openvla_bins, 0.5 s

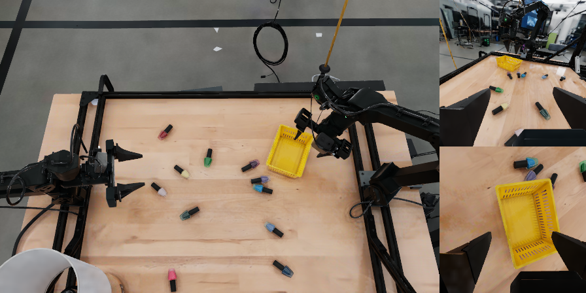R 264 -3 1019, -38 48 79, -80 -60 -3, 80. L -217 64 929, 97 -8 21, 18 84 -50, 80. Camera 1034, -1 -41 -91

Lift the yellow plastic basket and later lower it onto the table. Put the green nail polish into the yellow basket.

144 113 143 96 119 96 255 128 128 128 128 128 128 255
